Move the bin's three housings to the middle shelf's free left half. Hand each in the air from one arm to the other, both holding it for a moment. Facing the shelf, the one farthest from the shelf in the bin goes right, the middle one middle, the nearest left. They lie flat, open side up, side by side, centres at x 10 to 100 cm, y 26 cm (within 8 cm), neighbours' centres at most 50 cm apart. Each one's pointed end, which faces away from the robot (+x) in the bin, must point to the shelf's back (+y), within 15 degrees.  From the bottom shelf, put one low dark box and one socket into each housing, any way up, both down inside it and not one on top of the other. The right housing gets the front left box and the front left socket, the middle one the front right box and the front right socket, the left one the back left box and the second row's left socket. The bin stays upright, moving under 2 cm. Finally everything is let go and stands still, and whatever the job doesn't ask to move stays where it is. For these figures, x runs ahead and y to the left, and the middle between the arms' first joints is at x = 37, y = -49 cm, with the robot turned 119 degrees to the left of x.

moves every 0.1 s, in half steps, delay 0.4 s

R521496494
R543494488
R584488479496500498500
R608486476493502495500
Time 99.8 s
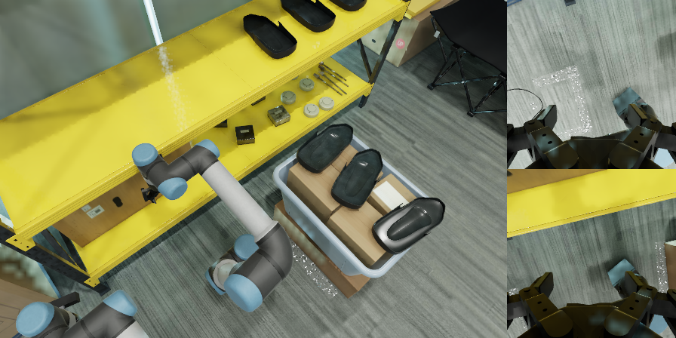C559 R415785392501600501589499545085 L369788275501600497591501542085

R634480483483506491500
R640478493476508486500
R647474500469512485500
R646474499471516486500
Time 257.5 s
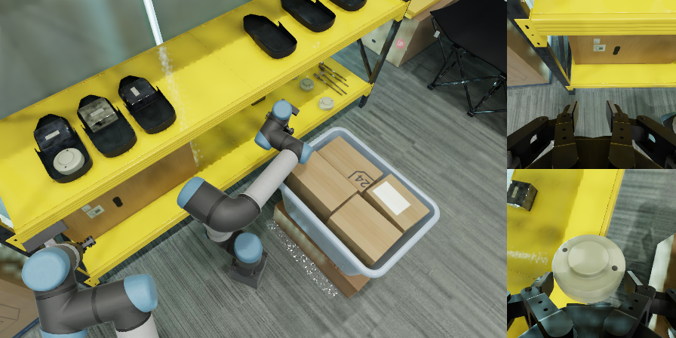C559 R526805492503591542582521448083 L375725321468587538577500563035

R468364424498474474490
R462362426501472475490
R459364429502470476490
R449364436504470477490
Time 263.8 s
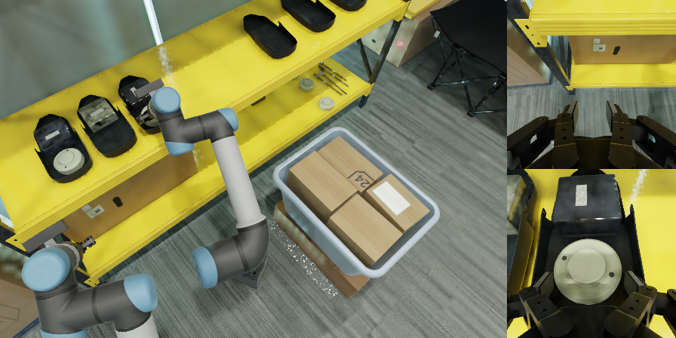C559 R408730448462578550579500561085 L375725321468587538577500563035

R607500477490510498500
R631538482487516495500
R635550484489518491500
R636564488488522490500
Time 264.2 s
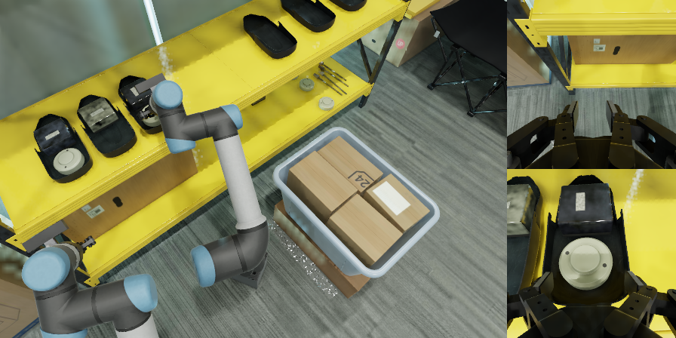C559 R414721443463578550580500560085 L375725321468587538577500563035

R635568490486522488500
R629578498483526491500
R624586502481528491500
R616596513479532498500
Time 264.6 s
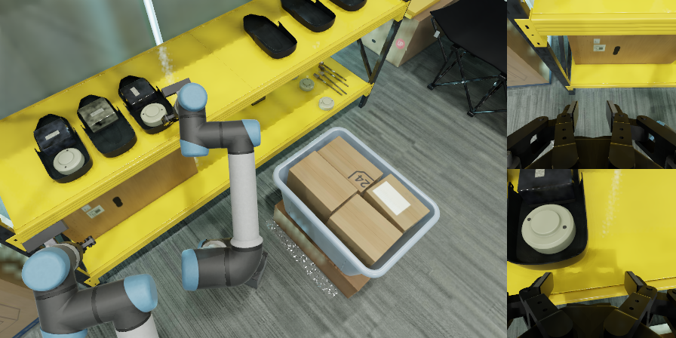C559 R437726440470583547585501552085 L375725321468587538577500563035

R610602521480534502500
R598610535481538512500
R589614543482540516500
R579616553485542522500
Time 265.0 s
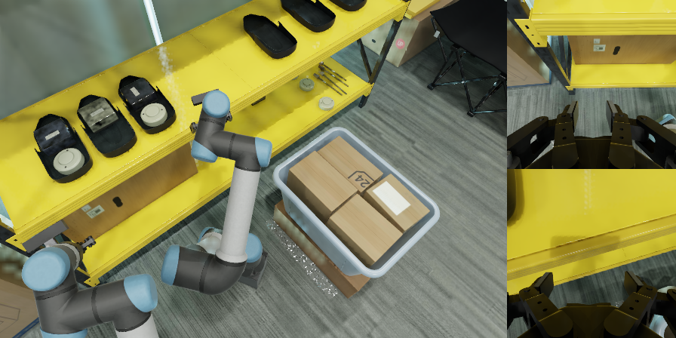C559 R463743440484590541594501535085 L375725321468587538577500563035

R574616559486540524500
R567616566488540525500
R564616572489540526500
R559616579489538526500
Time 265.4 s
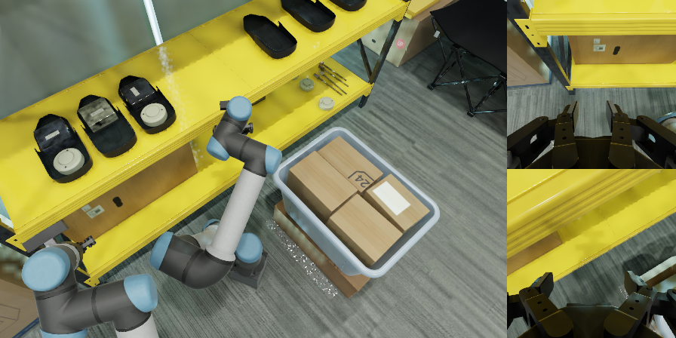C559 R477761446485593535598511514085 L375725321468587538577500563035

R558616583491536525500
R553614587489532521500
R552614588491530517500
R550612593491526511500
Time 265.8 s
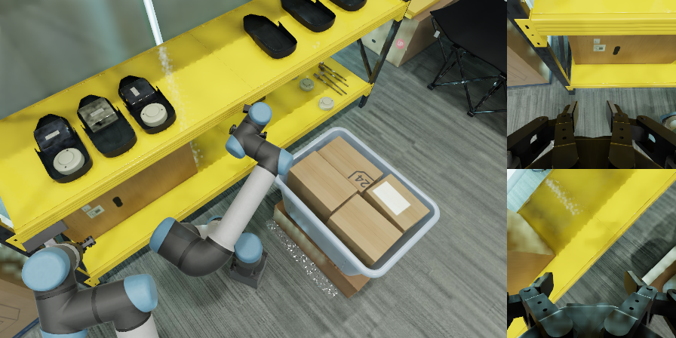C559 R491784459478592533595528485085 L375725321468587538577500563035

R549612594491524508500
R547608598490522501500
R547608598489522497500
R548604602486520488500
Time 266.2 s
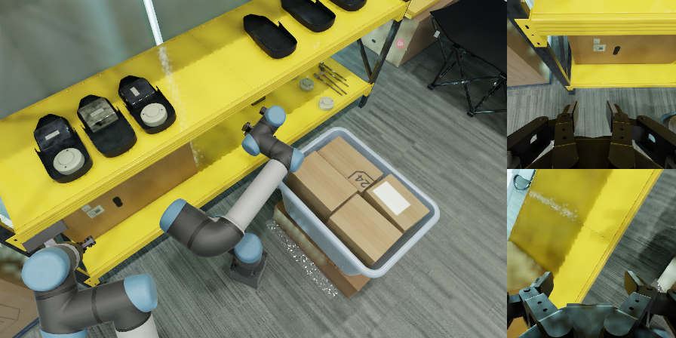C559 R500804475474591532587537466085 L375725321468587538577500563035

R550602604487520482500
R554594608486518470500
R557592608484518463500
R561582610482518451500
